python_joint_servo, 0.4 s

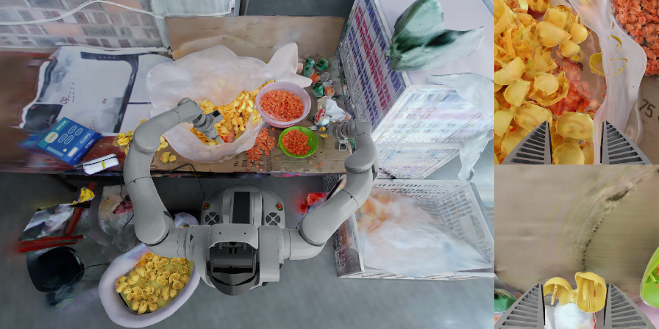R joints 8 -51 -128 -47 -76 31 -18, 708 -480 41, 54 10 -84, -8 99 6, 80. L joints -17 27 127 -68 -87 44 -23, 650 138 60, 22 -22 -95, -78 -63 -3, 66. Camera -143 -42 1268, 46 1 -89, 2 -100 0
right.servo_j([0.134, -0.898, -2.230, -0.820, -1.321, 0.546, -0.320])
right.gripper.move(0.080)
left.servo_j([-0.305, 0.468, 2.213, -1.182, -1.516, 0.767, -0.407])
left.gripper.move(0.066)

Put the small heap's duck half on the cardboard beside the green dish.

right.servo_j([0.115, -0.940, -2.249, -0.797, -1.354, 0.507, -0.385])
right.gripper.move(0.073)
left.servo_j([-0.259, 0.432, 2.215, -1.127, -1.501, 0.737, -0.412])
